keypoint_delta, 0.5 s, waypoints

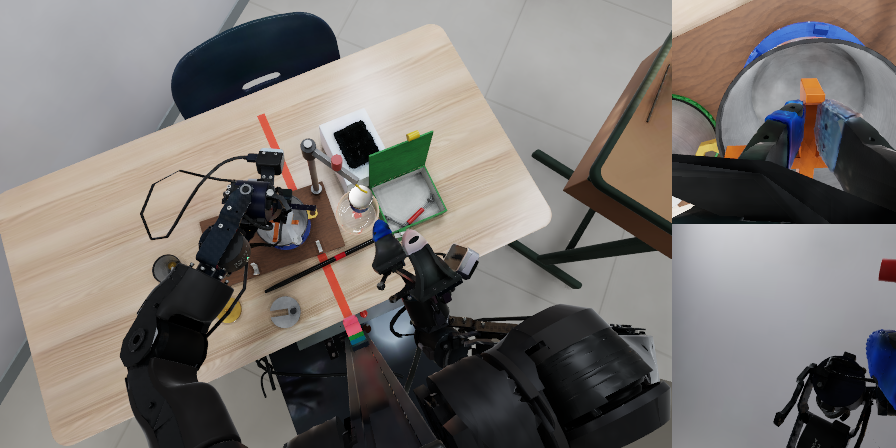R 80 458 83, -42 -40 81, -25 91 32, 92. L -117 653 170, 2 98 21, 100 -1 -7, 8. Camera 770, 0 98 20, 100 0 0

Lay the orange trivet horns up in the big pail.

R500500500501496499499504502 L501516504493500499509500498
